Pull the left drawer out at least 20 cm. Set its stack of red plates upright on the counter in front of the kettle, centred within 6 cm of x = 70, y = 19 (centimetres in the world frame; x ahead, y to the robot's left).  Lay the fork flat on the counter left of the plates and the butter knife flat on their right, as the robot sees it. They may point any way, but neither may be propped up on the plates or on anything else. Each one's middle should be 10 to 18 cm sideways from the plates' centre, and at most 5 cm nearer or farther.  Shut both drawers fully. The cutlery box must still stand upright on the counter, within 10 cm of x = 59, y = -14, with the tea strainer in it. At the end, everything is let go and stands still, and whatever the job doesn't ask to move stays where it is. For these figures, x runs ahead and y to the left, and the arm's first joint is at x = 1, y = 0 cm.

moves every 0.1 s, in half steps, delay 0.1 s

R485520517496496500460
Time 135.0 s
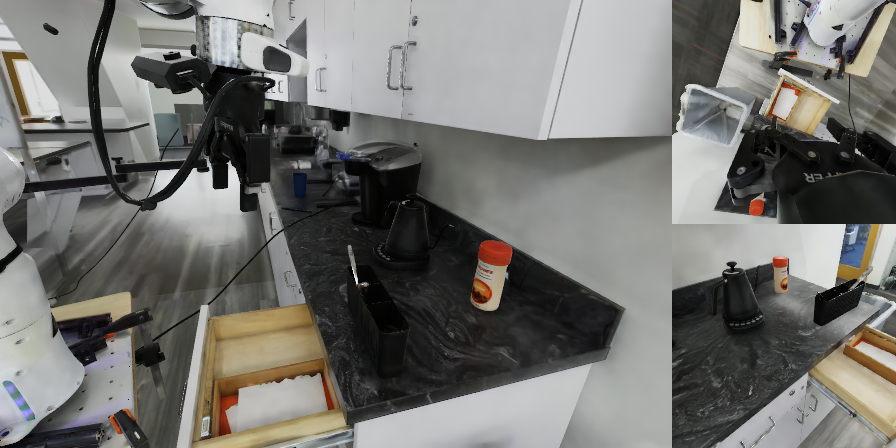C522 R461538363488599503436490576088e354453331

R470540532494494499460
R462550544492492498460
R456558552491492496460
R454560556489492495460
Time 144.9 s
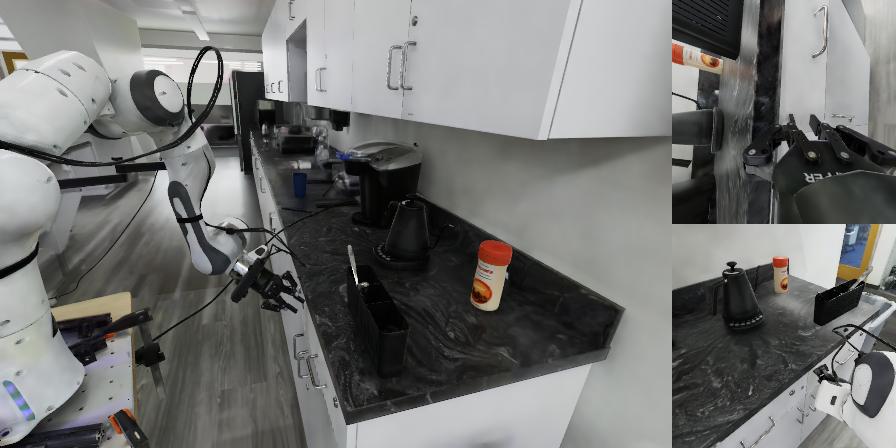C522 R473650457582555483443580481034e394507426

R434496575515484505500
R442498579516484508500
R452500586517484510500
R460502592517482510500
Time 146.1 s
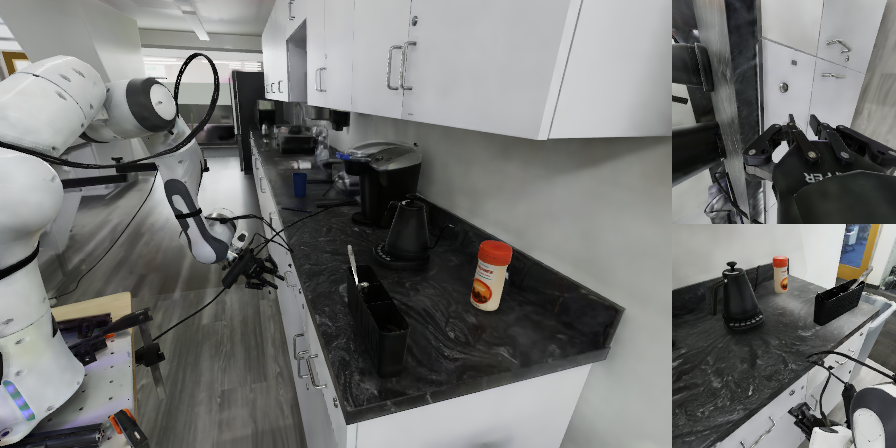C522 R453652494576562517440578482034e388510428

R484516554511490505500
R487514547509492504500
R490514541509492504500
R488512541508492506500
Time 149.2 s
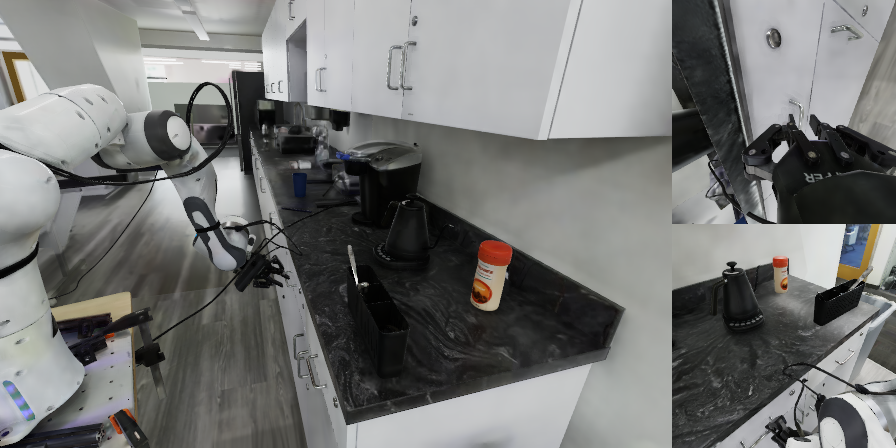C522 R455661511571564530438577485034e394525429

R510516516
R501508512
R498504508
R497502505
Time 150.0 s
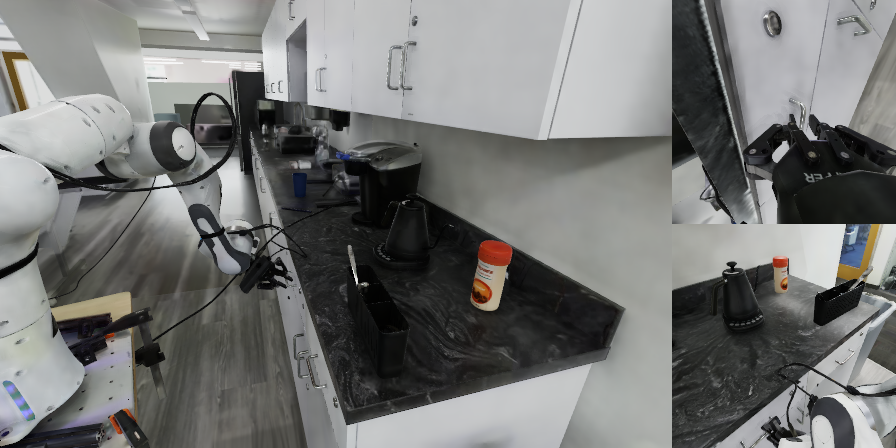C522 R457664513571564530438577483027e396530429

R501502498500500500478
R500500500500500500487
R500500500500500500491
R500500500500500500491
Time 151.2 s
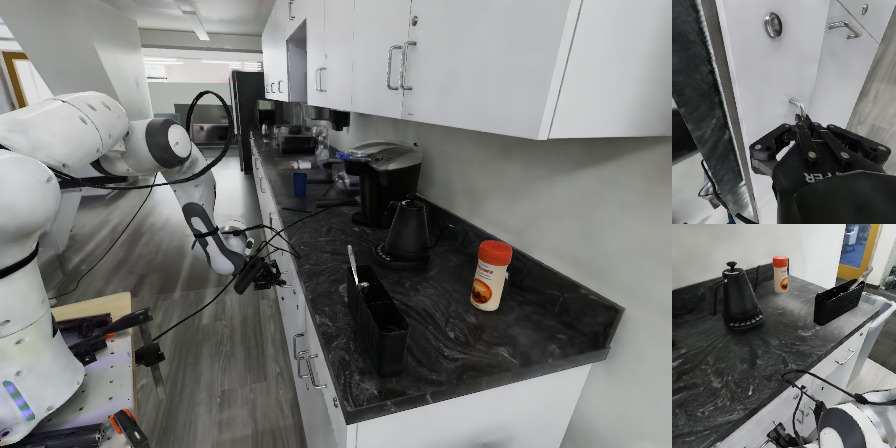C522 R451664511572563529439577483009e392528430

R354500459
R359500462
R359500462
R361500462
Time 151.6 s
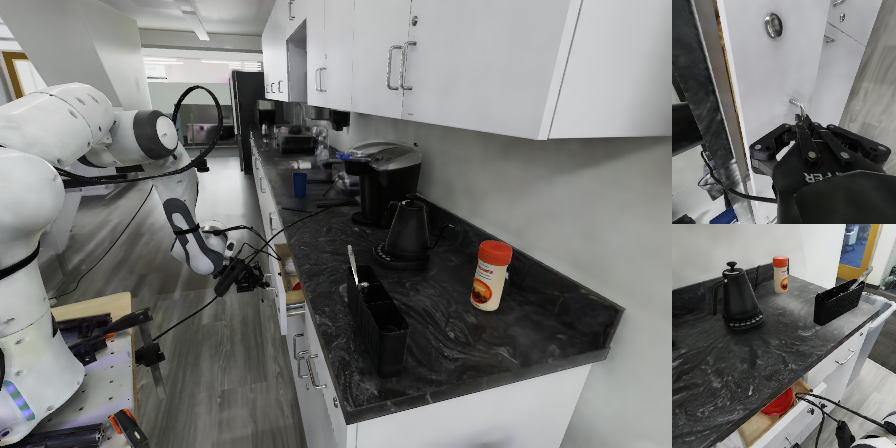C522 R437664507572563529440578482009e384524431

R367500463
R367500463
R365500462
R369500464
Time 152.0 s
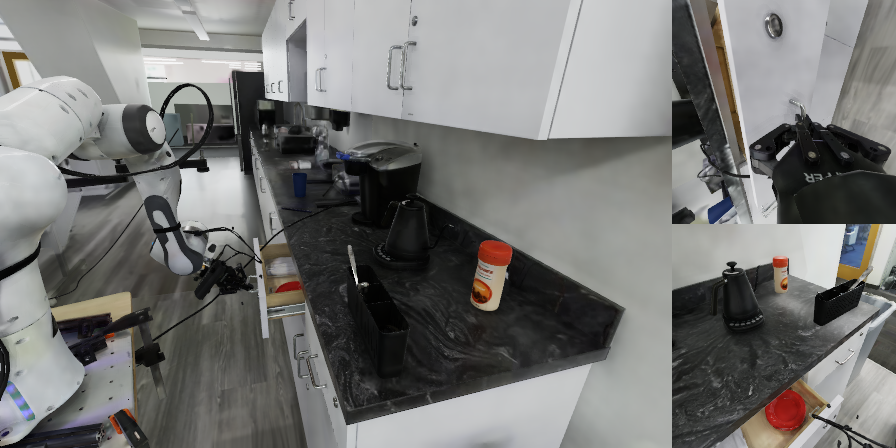C522 R425664504573563529440578482009e378521431

R369498464
R367498463503498503491
R373498466505498504491
R373498466505498504491
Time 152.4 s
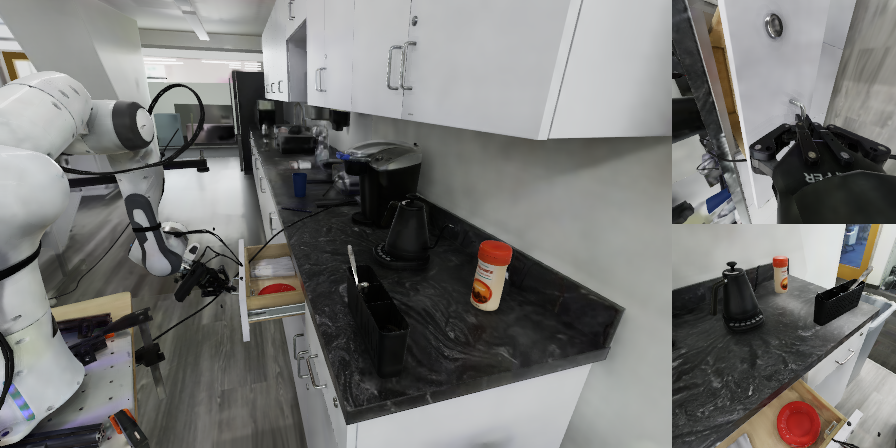C522 R409664500573563528440578482009e371518430

R381498467505498504491
R391498470505498504491
R404498474505498504491
R418498478505498504491
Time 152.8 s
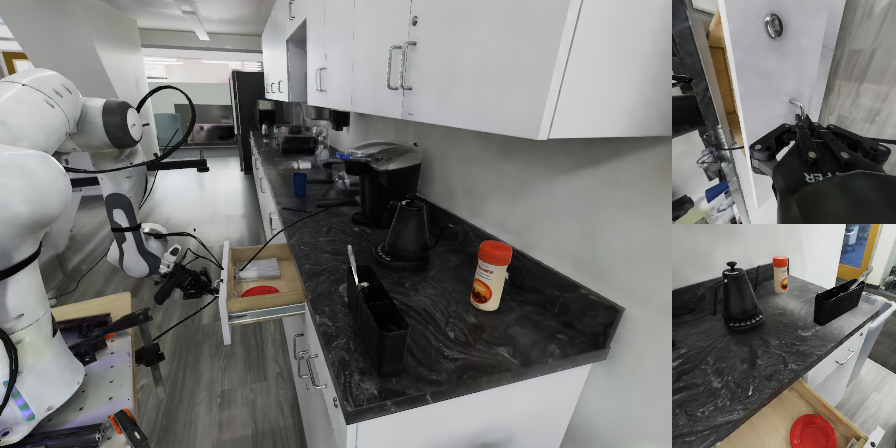C522 R395664496573563528440578482009e366517429

R431498482505498504491
R441498484505498504491
R448498485505498504491
R451498486505498504491
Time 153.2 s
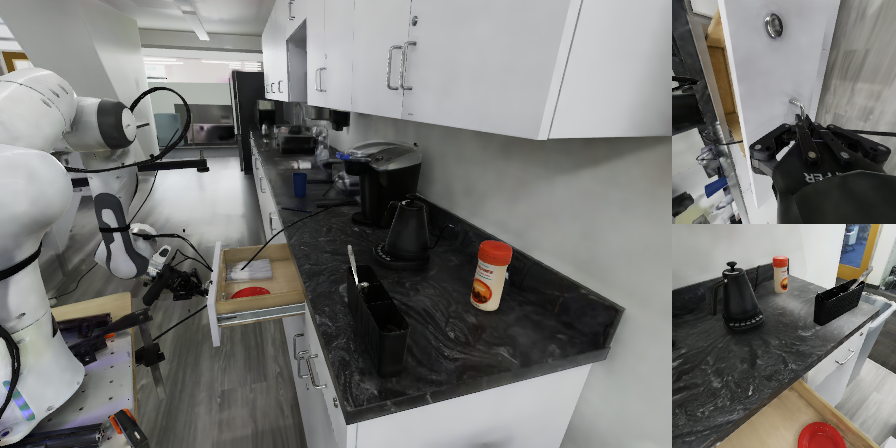C522 R389664494573563528440578482009e363517429

R451498486505498504491
R451498486505498504491
R449498486505498504491
R453498487505498504491
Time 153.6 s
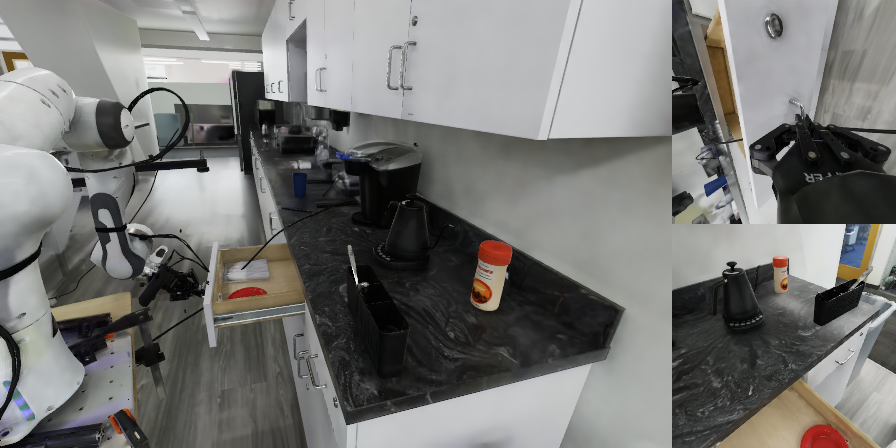C522 R386664494572563528439578482009e362517428

R459498488505498504491
R463498490505498504491
R468498492505498504491
R470498493505498503491
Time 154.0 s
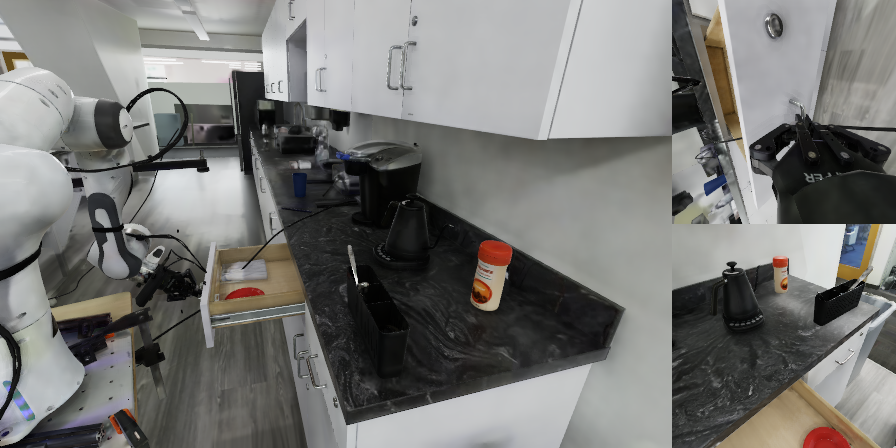C522 R384664493572563528439577482009e361516428

R471498491505498503491
R471498491505498503491
R471498491505498503491
R470498493505498503491
R470498493505498503527
R469498490505498503527
R469498490505498503526
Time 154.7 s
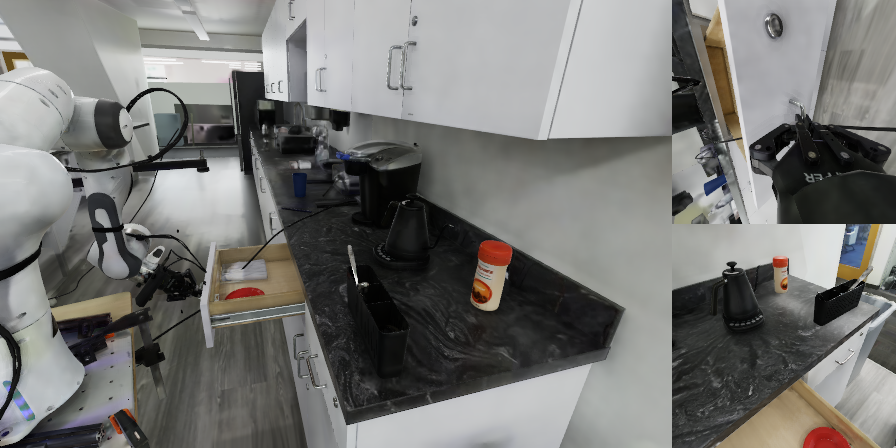C522 R384664493572564528439577482014e361516428

R481494493506498501517
R479466479502496505508
R477440463498496510500
R489420448489492524500
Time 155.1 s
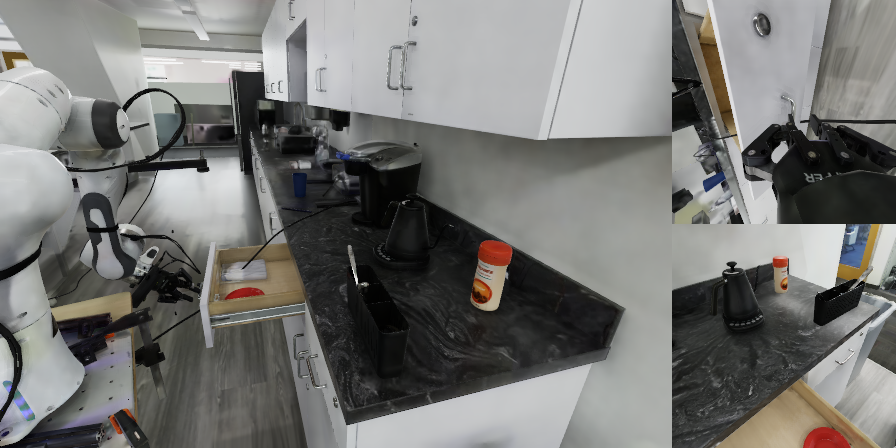C522 R378665492570565529437575482036e360515428

R504400438485488533500
R525390432482486540500
R541386426478484543500
R550386424475484544500
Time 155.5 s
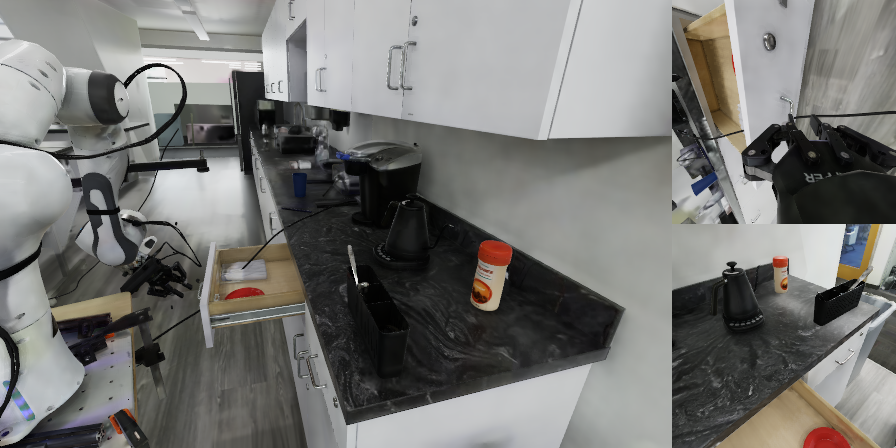C522 R375656487556578529426563475036e366501425

R552388425475484544500
R571392440476488542508
R588396452476494542508
R598416473480502535506
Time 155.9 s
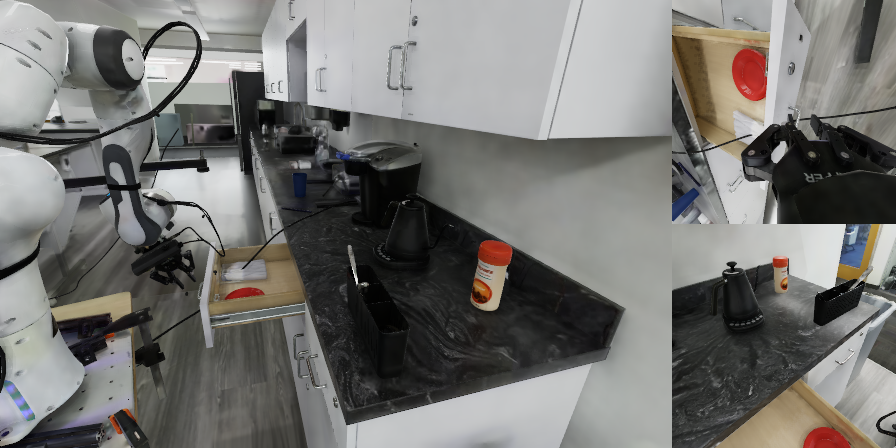C522 R383643480534592521415540464041e381485418

R600434489485506528500
R594450497487506523500
R588472501488506521500
R586486504487504523500
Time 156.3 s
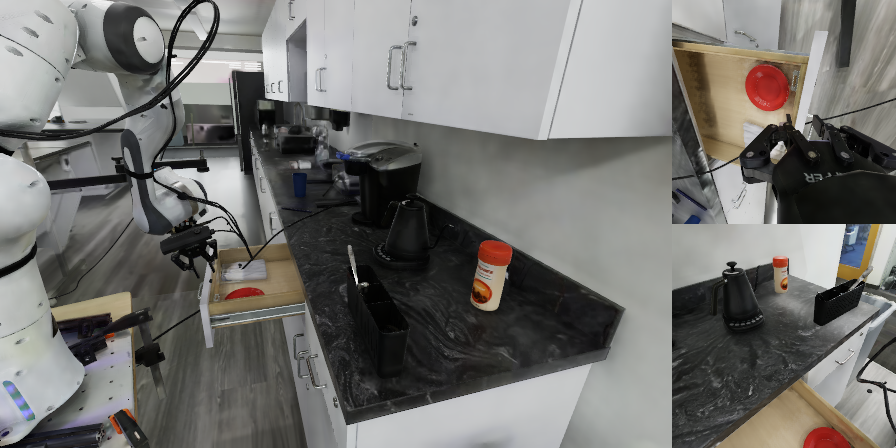C522 R398635480520597512409523466044e397479411

R590498506487504523500
R593516508487504523500
R594534510487504523500
R591546513486502525500
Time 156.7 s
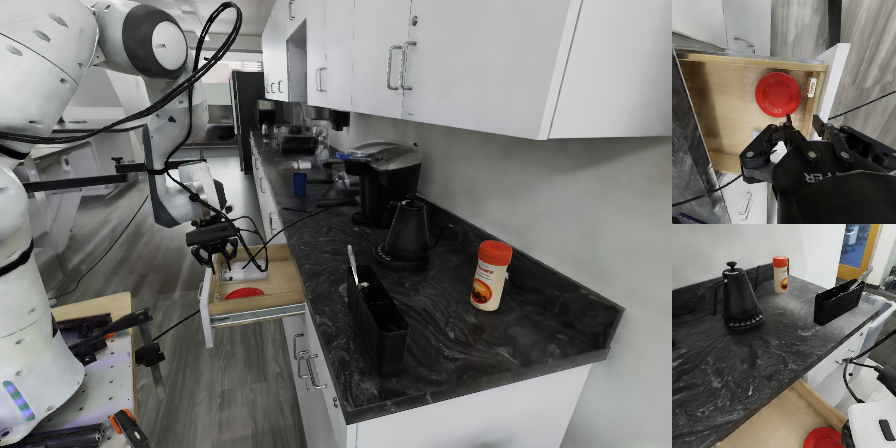C522 R411634481509599507405511470044e410481406

R587554516486502526500
R582552518486502525500
R573548518487502523500
R560542517489500519500
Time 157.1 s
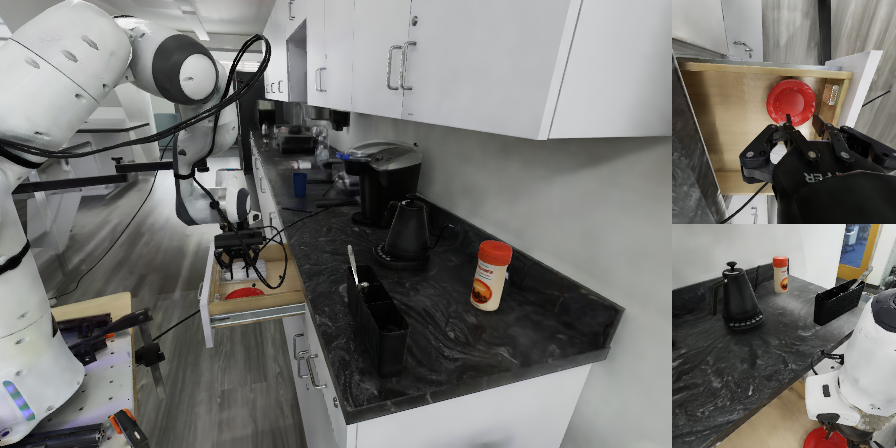C522 R424640482497600502404498472044e423489404

R540528514493498515500
R532522512494498513500
R530518507493498510500
R531514505493498510500
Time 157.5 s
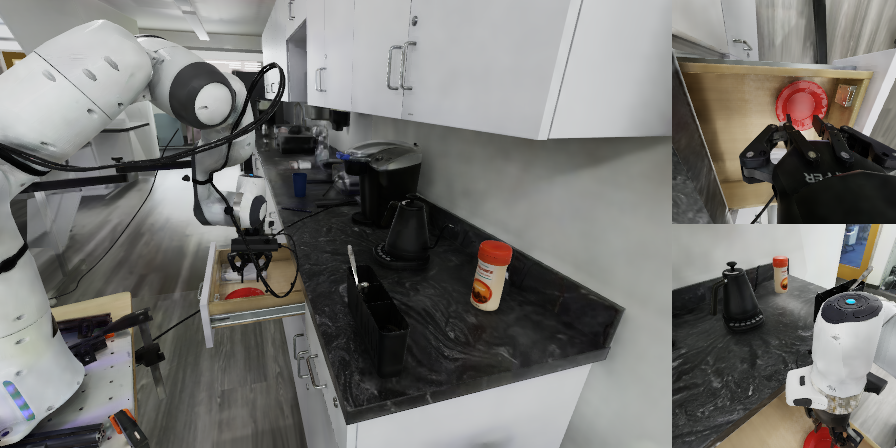C522 R430644483491600500404491473044e430496403

R530512503493498510500
R528512502494498508500
R527512499494498508500
R525512498494498508500
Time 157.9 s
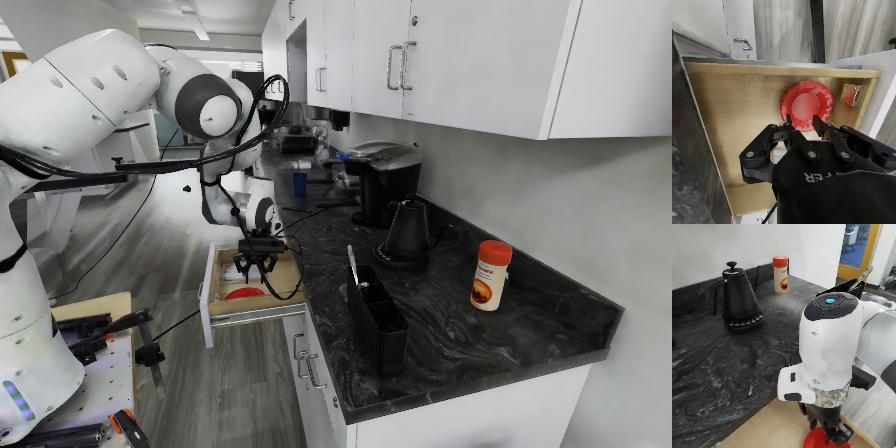C522 R433646485488599498404488474044e432500402

R525510498494498508500
R521508498494498508500
R514504498495498506500
R511502496496496505500
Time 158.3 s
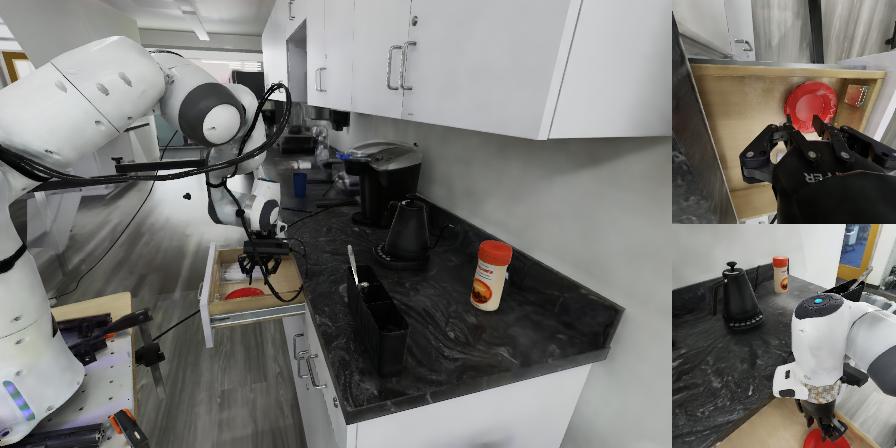C522 R436647485485599497404485475044e434502402

R509500495496496505500
R507500494497496503500
R508500493497496503500
R507500494
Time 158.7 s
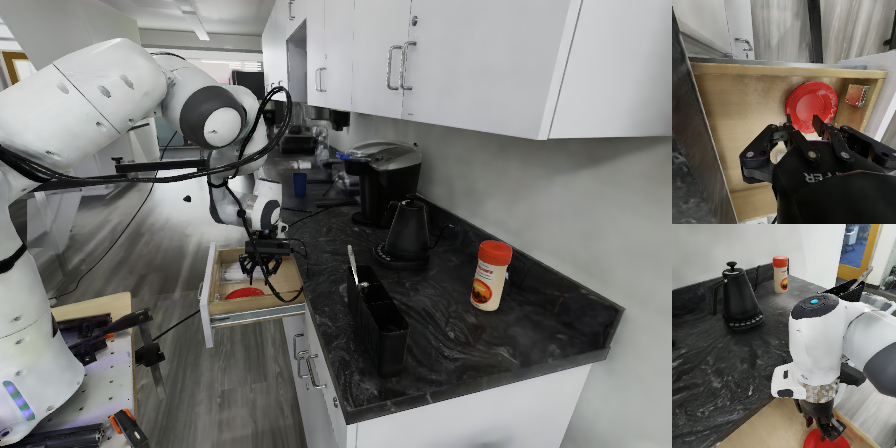C522 R436648485485599496405484475044e434503402

R506500496
hold
hold
hold
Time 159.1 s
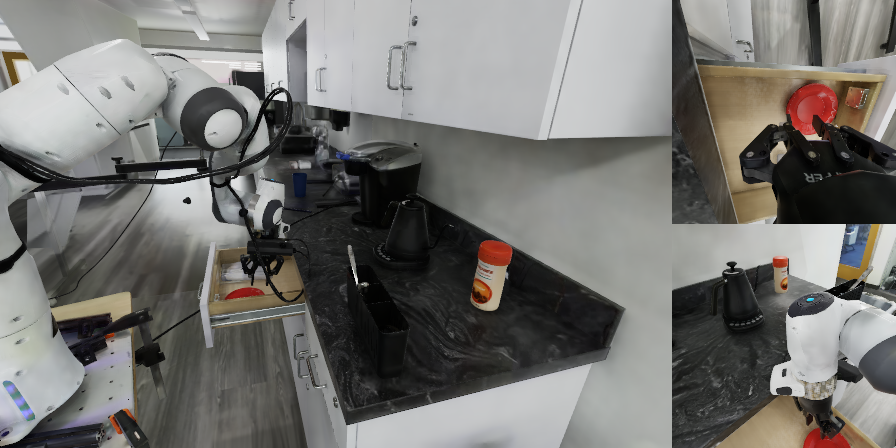C522 R437648484484599495405483474044e435504402

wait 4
R501524503
R499550506
R500574509
R503588512
R507582514
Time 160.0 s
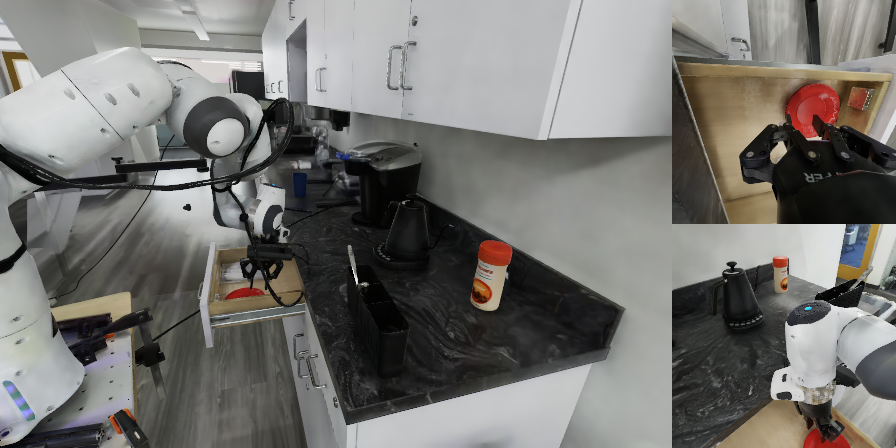C522 R436651484482598495405481474044e435507402

R510568516
R512542517503500493500
R514524513503498493500
R513514510503498493460
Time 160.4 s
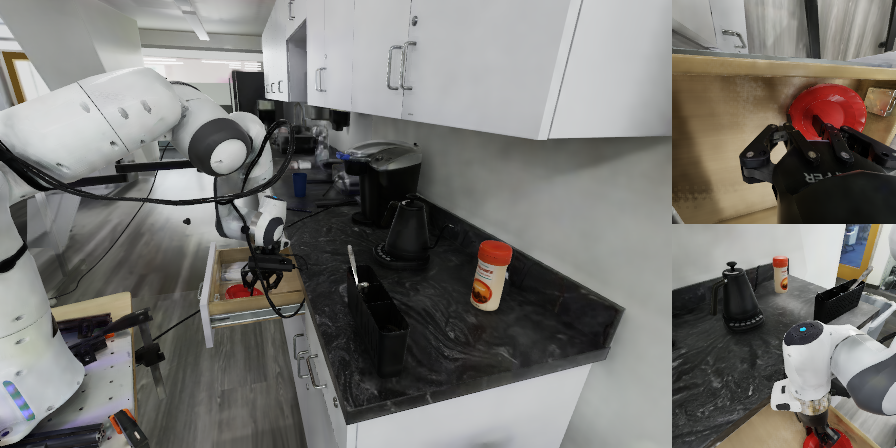C522 R435661485481598494405480475044e436515405

R512510508503498493460
R511510505503498493460
R509510504503498493469
R507508503503498495478
